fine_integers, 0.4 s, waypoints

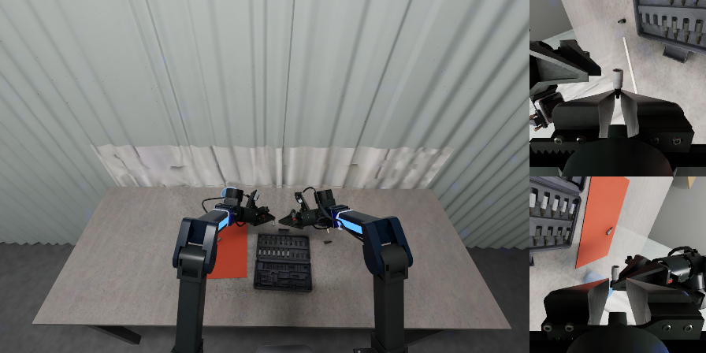R 443 -20 195, 15 88 -46, -30 48 82, 21. L 469 19 182, 17 -86 -49, 25 52 -82, 6. Camera -56 67 1016, 67 -2 -74, -3 -100 0
44269,-1976,19460,-2656,24543,14456,2107,46871,1888,18241,2021,24884,-14097,622

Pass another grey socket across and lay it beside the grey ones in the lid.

44860,-2165,19302,-2524,24472,14196,2210,47167,1751,18749,2445,24496,-14102,0
